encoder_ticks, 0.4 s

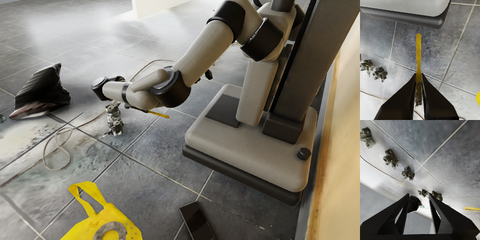R joints -38 51 -68 -135 -99 -53 -68, 347 -55 229, 55 -1 -83, -55 75 -37, 44. L joints -33 56 -35 -83 -13 -71 -81, 374 232 229, -26 -33 -90, -29 92 -26, 12. Camera -100 738 782, 38 -64 -67, -86 -51 -1
1614,2624,1271,514,922,1447,1271,44,1674,2683,1648,1107,1896,1237,1128,12

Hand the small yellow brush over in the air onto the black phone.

1589,2624,1248,530,931,1468,1285,45,1678,2748,1644,1151,1875,1050,1105,0
